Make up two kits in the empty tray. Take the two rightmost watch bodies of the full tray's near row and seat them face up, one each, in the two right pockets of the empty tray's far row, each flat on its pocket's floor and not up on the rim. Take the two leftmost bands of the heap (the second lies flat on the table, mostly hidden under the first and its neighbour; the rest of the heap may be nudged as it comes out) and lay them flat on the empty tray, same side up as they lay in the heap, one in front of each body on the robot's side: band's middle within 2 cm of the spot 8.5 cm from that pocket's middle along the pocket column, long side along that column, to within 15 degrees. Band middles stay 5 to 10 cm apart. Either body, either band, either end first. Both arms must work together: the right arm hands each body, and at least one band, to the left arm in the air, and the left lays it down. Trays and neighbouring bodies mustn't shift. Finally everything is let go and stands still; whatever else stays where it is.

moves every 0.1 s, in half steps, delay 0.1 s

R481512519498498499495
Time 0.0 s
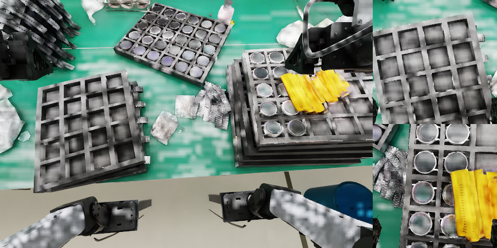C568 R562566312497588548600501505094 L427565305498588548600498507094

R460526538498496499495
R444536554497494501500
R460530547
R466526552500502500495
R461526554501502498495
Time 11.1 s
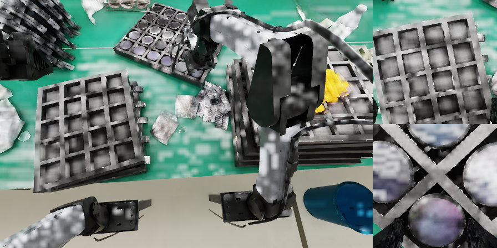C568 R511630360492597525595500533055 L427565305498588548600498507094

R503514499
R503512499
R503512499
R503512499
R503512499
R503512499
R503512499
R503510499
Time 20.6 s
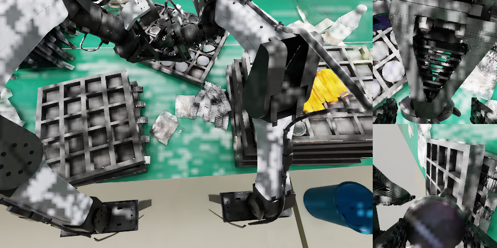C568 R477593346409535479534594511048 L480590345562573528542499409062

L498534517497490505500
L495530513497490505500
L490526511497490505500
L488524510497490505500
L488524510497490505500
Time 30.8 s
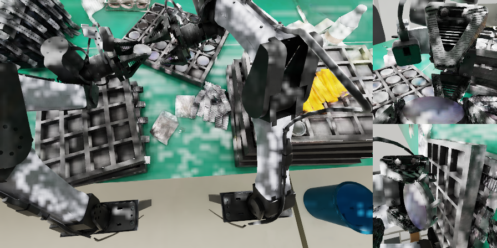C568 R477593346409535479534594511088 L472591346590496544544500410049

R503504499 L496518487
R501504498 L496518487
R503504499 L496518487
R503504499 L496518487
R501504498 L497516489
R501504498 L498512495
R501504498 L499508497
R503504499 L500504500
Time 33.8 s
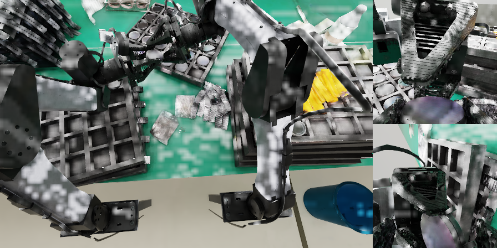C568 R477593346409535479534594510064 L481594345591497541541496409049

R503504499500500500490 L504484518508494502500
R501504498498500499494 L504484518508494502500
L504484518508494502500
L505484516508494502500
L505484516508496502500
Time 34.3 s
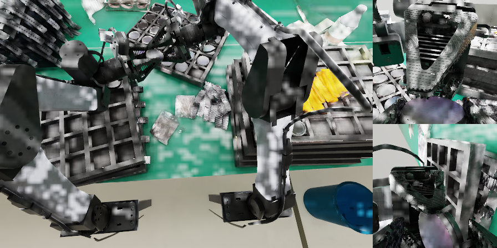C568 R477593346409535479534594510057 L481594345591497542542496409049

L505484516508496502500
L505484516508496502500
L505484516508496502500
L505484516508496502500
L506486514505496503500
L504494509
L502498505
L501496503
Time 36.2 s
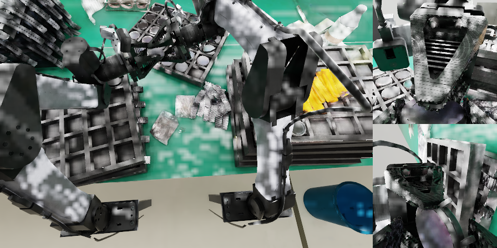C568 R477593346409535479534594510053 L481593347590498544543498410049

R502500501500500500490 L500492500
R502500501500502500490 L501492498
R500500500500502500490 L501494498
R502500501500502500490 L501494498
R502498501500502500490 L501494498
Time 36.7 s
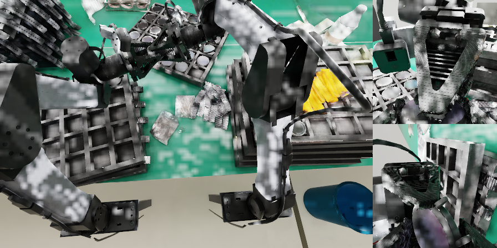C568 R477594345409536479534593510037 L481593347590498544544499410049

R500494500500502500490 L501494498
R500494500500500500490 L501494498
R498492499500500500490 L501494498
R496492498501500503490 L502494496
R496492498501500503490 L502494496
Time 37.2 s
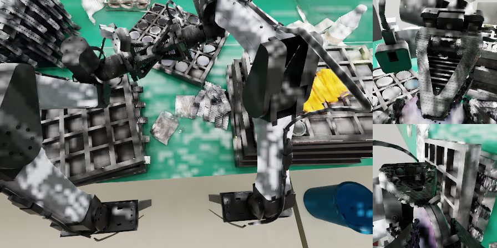C568 R477594346409536479535593510025 L481593348590498544544498410049

R495492497502500501490 L502494496
R494494495500500500490 L502494496
R494494495500498500490 L502494496
R494494495500498500491 L502494496
R494494495502500501493 L502492496
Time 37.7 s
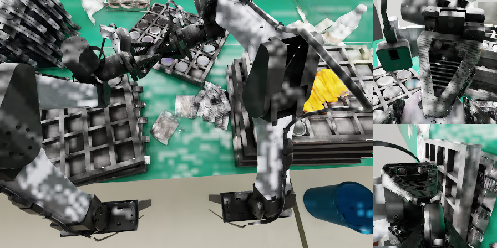C568 R478594346409535479534593510014 L481593348590498544544498410049

R493494496500500500493 L502494496
R493494496500500500495 L502494496
R494494495500500500505 L502492496
R494494495 L502492496
R494494495 L502492496
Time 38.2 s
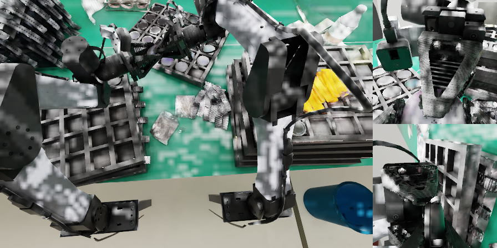C568 R478594346409535479534593510014 L481593348590498544544498410049

R494494495 L502494496
R494494495 L502492496
R496494495 L502492496
R496494495 L502492496
R496492495 L503490495
R496492495 L503490495507502499500
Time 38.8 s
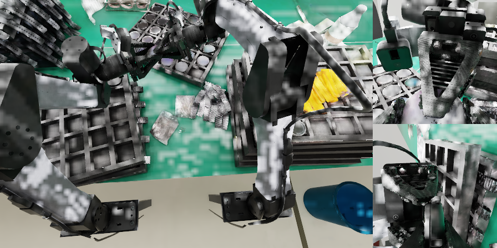C568 R478595346409535479534594509014 L481594348590498544544497410049

R496492495 L503490495507502499500
R496492495 L503490495507502499500
R496492495 L503490495507502499500
R496492495 L503490495507502499500
R496492495 L503490495507502499500
R496494495 L503492495
R497496496 L503494495
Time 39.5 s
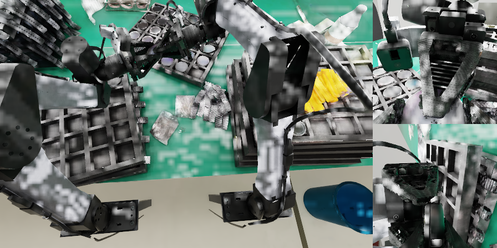C568 R477594346408535480533594510014 L481593348590497544544498410049

R497500496 L503498495
R497500496 L503498495
R497502496 L503498495
R497502496 L503498495
R497500496 L503498495
R497500496 L503498495
R497502496 L503498495
R497502496 L502500496
R497502496 L502500496
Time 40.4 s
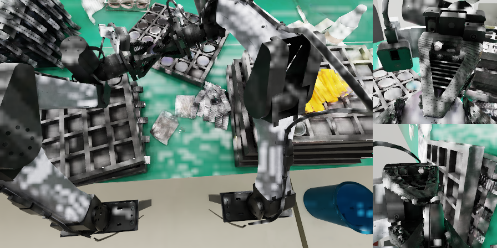C568 R477593346408535480533594511013 L481592348590497544544499410049

R497502496 L502500496500500500529
R497504496 L502502496500500500529
L501506498497500501517
R511500508 L495516502491498500500
R519498515 L492520503488498501500
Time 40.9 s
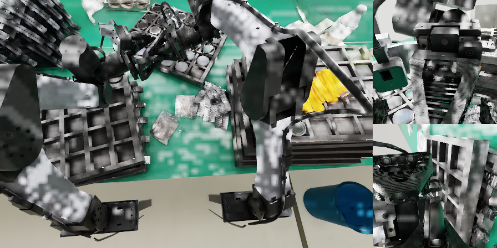C568 R474594344409536477535593510013 L483590347590494543543504410077

R519496515 L491522504487498500500
R519496515 L489526503479498514500
R519496515 L489526503473498526500
R519496515 L487528502465498536500
R519496515 L486534506460498542500
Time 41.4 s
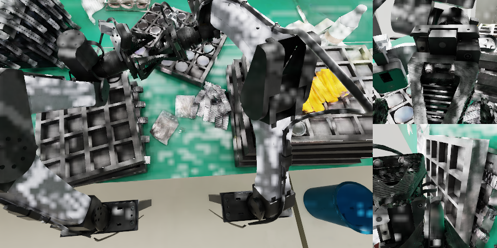C568 R474594344409536477535593509013 L483586347590502543543508410077

R519496515 L483556502452498545500
R519496515 L481578497444496547500
R517496511 L481584490442494551500
R513496509 L481578485444494552500
R511494506 L476574481444492554495
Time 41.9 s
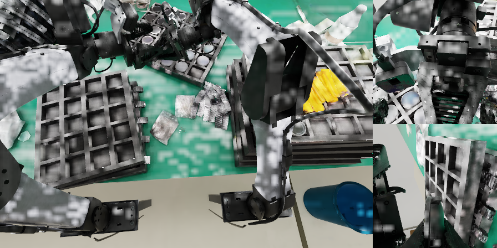C568 R475594344409536478535593509013 L483585349587527541541507409077

R507494504 L474572477444492554495
R505494503 L470576475445492553495
R505494503 L474584473441494553495
R505494503 L476598469437496551495
R505494503 L475600466436496553500
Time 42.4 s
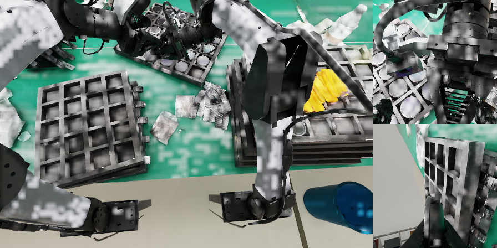C568 R475594345409536479535593509013 L481582351573555540543509410068

R505494503 L473594461444496538500
R505494503 L474584459452498527500
R504494502 L473578461459498517500
R504494502 L479568471465498511500
R504494502 L483560477469498508500
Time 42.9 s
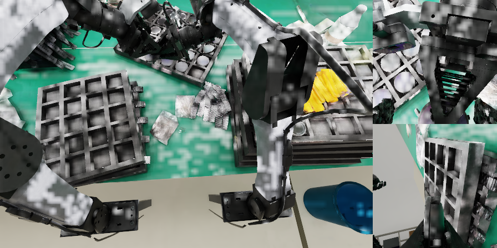C568 R476594345409536479535593510013 L480587349564569534543504410068

R502494501 L484556478469498507500
R502494501 L486554479472500506500
R502494501 L488554480472500506500
R502494501 L488554480473500504500
R502494501 L488554480473500504500
R502494501 L488554480473500504500
R502494501 L488554480473500504500
R502494501 L488554480473500504500
R502494501 L488554480473500504500
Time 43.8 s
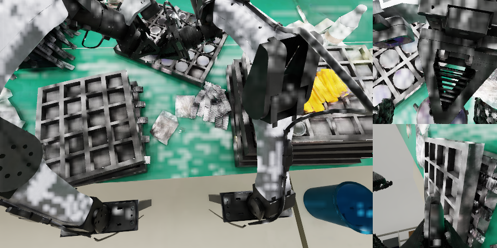C568 R476594345409536479535593511013 L480588348563570533544504410068

R500494500 L488548480473500504500
R498494499 L492534480478500502500
R498496499 L494514481486500502500
R498496499 L495504484490500502500
R498496499 L496502487493500501500
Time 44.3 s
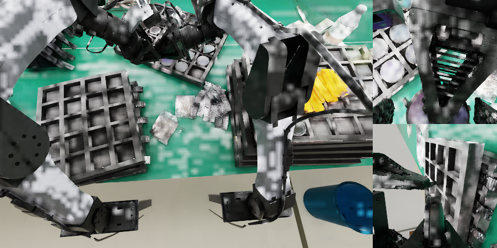C568 R476594345409536479535593510013 L479593347562574527543497410068

R498496499 L495502488493498501500
L495504488493498501500
L495504488493498501500
L495504488493498501500
L496504487493498501500
L496504487493498501500
L495504488493498501500
L496504487493498501500
L495504488493498501500
L495504488493498501500
L496504487493498501500
L496504487493498501500
L496504487493498501500
L496504487493498501500
L496504487493500501500
L497504489494500499500
L497502492
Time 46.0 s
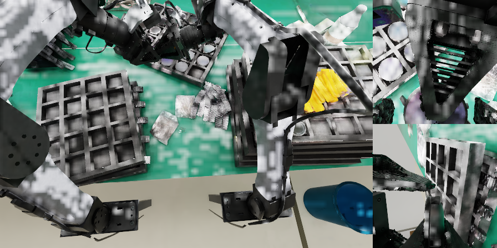C568 R476594345409536479534593510013 L479594346562575526543495410068

L498500495
L497500496
L497500496
L497500496
L497498496
hold
L497498496498500499495
L498498499498500499495
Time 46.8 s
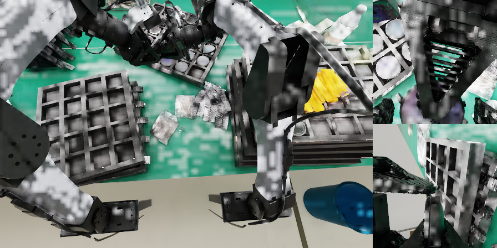C568 R476594345409536479534593510013 L479594346561575525543495410064

L498498499498500499494
L498498499500500500494
L497498501500500500494
L497496501501500498494
L497496501501500498494
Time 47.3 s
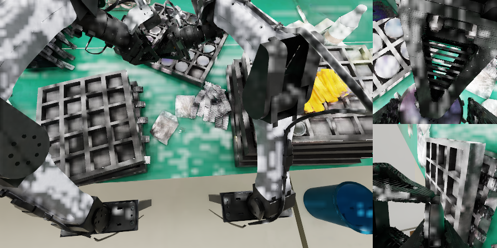C568 R476594345409536479534593510013 L479594346561575524543494410055

L497496501501500498494
L497498501500500500494
L500498500500500500494
L500498500500500500494
L500498500500500500495
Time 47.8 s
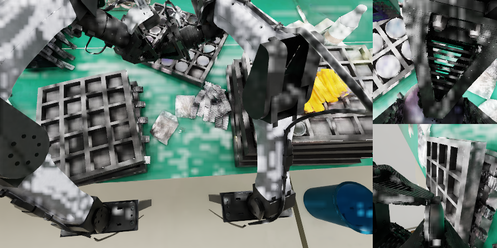C568 R476594345409535478534594509013 L479594346561575525543494410048

L500498500500500500495
L500498500500500500507
hold
hold
hold
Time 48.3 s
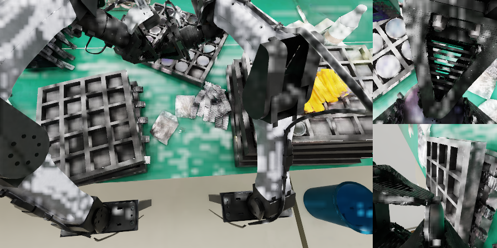C568 R476594345409535478534594509013 L479594346561575525543494410048

R499500502500500500540
R499500502500500500540
R499502502500500500532
R500506500498500499510
R500508500498500499505 L499496502
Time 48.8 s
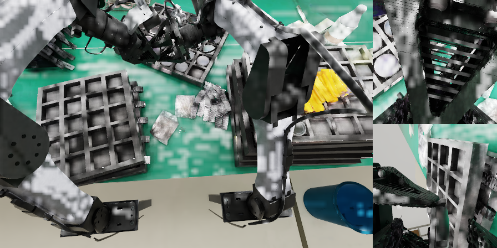C568 R476593345409535479534594510061 L479594345561575524543494410048

R500508500 L499496502
R500506500
R502506501
R522506505499500497500 L472506497499490502500
R545506510501500494500 L443514493498480508500
R565512514500500491500 L416522488496472512500
R555530511494502490500 L431512489499476511500
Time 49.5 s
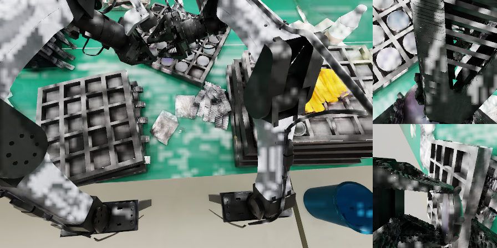C568 R480586347408535482532593518061 L473598345558578525549492413048

R541564508491502479500 L433500490504476509500
R522588505488502471500 L433498490506474510500
R516590508493502465500 L418506484502470513500
R511582510495502470500 L434502493503474511500
R510582515496502469500 L433504494503474511500
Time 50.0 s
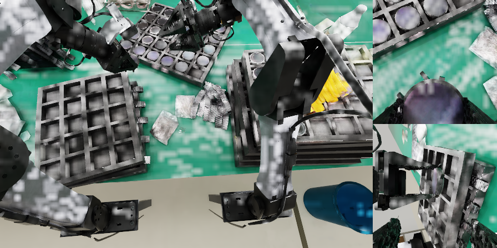C568 R486586349411544487541589521061 L458601342548582531562494421048

R510584516499504468500 L430508491503472511500
R510584519501504464500 L415514485502468513500
R507582513498502470500 L433504490503474511500
R504578513499504468500 L434504493505474512500
R504578518501504467500 L431506493504472513500
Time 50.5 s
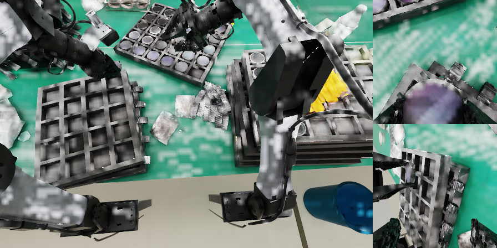C568 R488591351418557492553581525061 L446604341537586535572497431048

R506578523505504464500 L415512485502468514500
R503568520503504472500 L430504491502474513500
R506570523504504471500 L430506491502474513500
R508576524504506466500 L429508490504472513500
R508578527506506463500 L415514485503468515500
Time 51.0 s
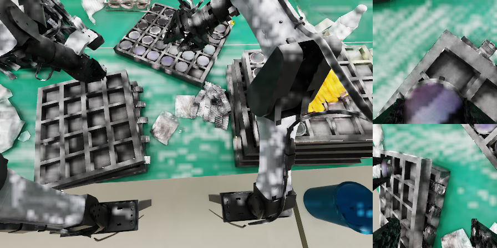C568 R490594354427568498565571529061 L433608339526589537581500442048

R504572522502506470500 L431506489502472513500
R508576527507506465495 L460496495506482510500
R512586533511508458495 L487490500508490506500
R515590540514510451500 L494490499507494504500
R518592543518512448500 L498490499507494504500
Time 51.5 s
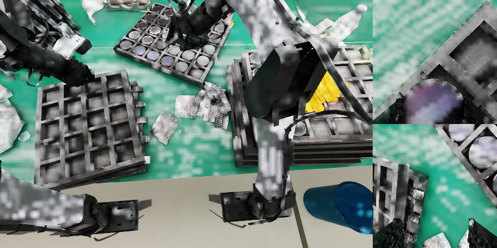C568 R491599357440579507576555534057 L424610337519591538587503450048

R522592545520512445500 L498488499507496504500
R525594547520514445500 L498488499507496504500
R527594543517514446500 L499490497505496503500
R527592539515512449500 L499490497505496503500
R526588536512512455500 L499490497505496503500
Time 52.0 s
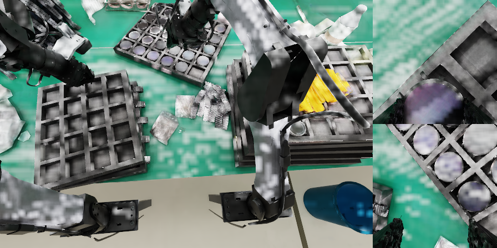C568 R492604363461589524588529537057 L424610337518591538587503450048

R522586527505510464500 L498488499505496503500
R521584525503510468500 L499488497505496503500
R520584522503508468500 L501490498505496503500
R518586521503508468500 L501492498505496503500
R517586520504508466500 L500494500505496503500
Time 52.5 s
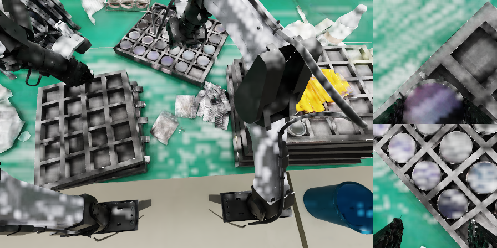C568 R495607366474591531592514535057 L424609337518590539587504451048

R514582521503508468500 L498496499504496502500
R511576517500506473500 L498494499504496500500
R511574513498506478500 L500494500504496500500
R512574511496504482500 L501494498
R511574510495504484500 L503494499
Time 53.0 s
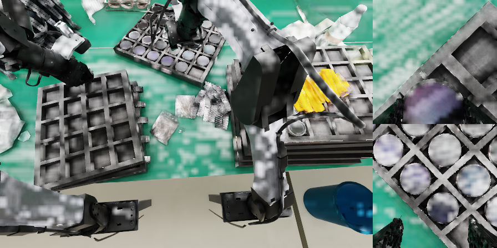C568 R495608367481591536594506534057 L424609337517590539587504451048

R510574507493504483500 L503494499
R508572506492504485500 L503494499
R508570506492504485500 L501494498
R508570506492502485500 L501494498
R508570506492504485500 L500494500
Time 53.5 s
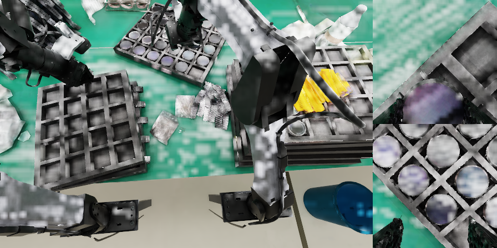C568 R495608368481591536594506534057 L424609337517590539587504452048

R508570506492504485500 L501496503
R508570506492504485500 L502496501
R508570506492502485500
R508570506492502485500
R506562505493502487500
R504546505497502489500
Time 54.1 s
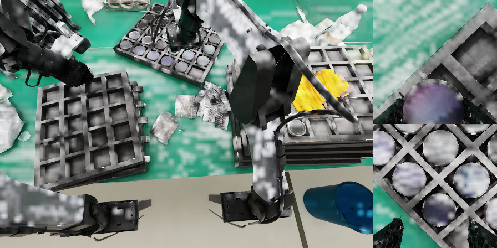C568 R496612368484592534594504533057 L424609337517590540588505452048

R503540504498502490500
R503540504497502492500
R503540504496502491500
R504542502496502491500
R504540502496502491500
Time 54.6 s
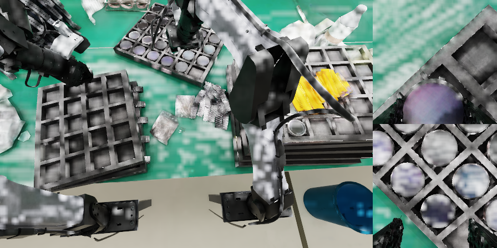C568 R496612368484592535594504533057 L424609337517590541588505453048

R504542502496502491500
R504542502496502491500
R504542502496502491500
R504542502496502491500
R504542502496502491500
R502540501496500491500
R503534499497500494500
R503522499
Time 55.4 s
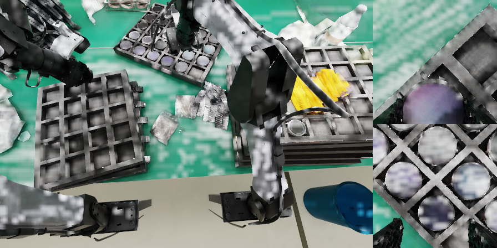C568 R496616368487593534594501533057 L424609337516590541588506453048

R503510499
hold
hold
hold
R501502498
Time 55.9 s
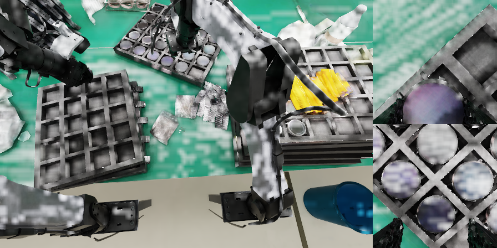C568 R496617368487593534594501533057 L424609337516590541588506453048

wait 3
L503510499497502501500
L503516499496502500500
L503522499494502499500
L503520499494502499500
L504526500492502498500
L505532498490502497500
L507538499490502497500
L507542499488502498500
L507540499488502496500
L506536501490502497500
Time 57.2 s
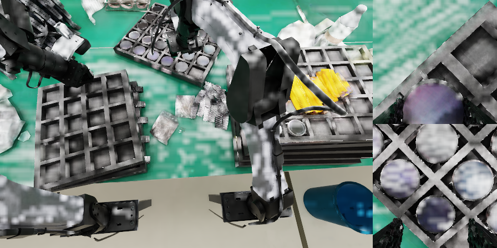C568 R496617368488593534594501533057 L424610337517590540588505452048

L506532501490502497500
L504532500490502497500
L504532500490502497500
L504532500490502497500
L504532500490502497500
L504532500490502497500
L504526500492502498500
L504514500
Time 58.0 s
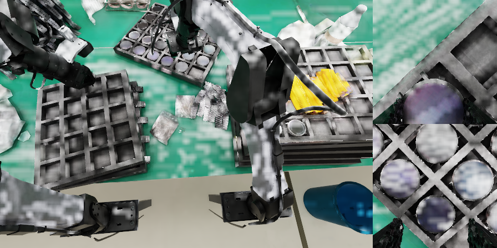C568 R496617368488593534594501533057 L424614337518591536588502452048

hold
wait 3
R501520498495500497500 L500508500498500499500
R502540496491500495500 L500516500496500500500
R502556496489500494500 L500522500494500499500
R502562496488500494500 L500524500492500498500
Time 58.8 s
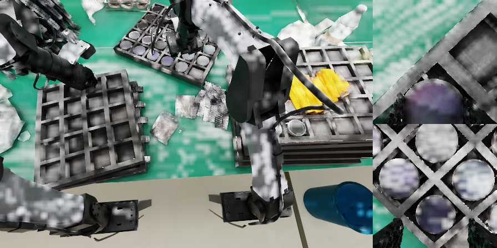C568 R496620368488594532594500533057 L425616337518592535588501452048

R503558495488500494500 L500520500494500499500
R502542496491500495500 L500512500
R502532496493500496500 L500506500
R502526496 L500506500498500499500
R502528496495500497500 L500508500
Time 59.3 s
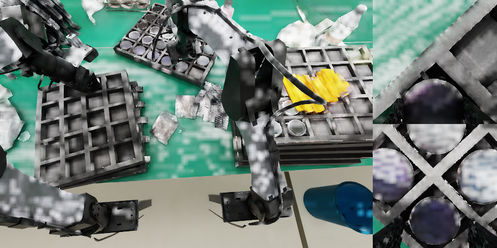C568 R497626368491596528594500533057 L425618336519593532588499452048

R502534496493500496500 L500510500
R502540496492500498500 L500512500496500498500
R503542495490500497500 L500512500
R502534496493500496500 L500512500
R502524496 L500506500
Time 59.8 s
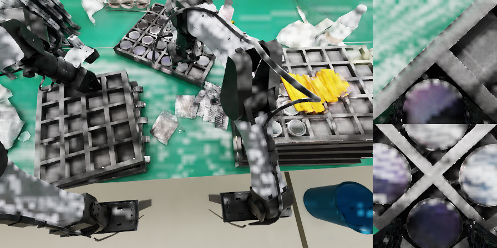C568 R497630367492596525594499533057 L425620336519593531588498452048

R501516498
R501512498
R501512498
R501512498
R501512498
R501512498
R501512498
R501512498
R501512498
R501512498
R501512498
R501508498
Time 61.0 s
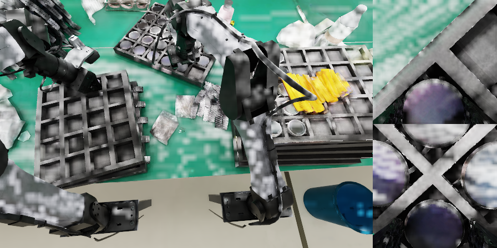C568 R497631367492597525594499533057 L425620336519593531588498452048

R501508498
R501508498
R501508498
R501508498
R501508498
R501508498
R501508498
R501508498
R501508498
R501508498
R501508498
R501508498
R501508498497500501495
R501508498497500501495
R501506498499500502490
R500502500499500502490
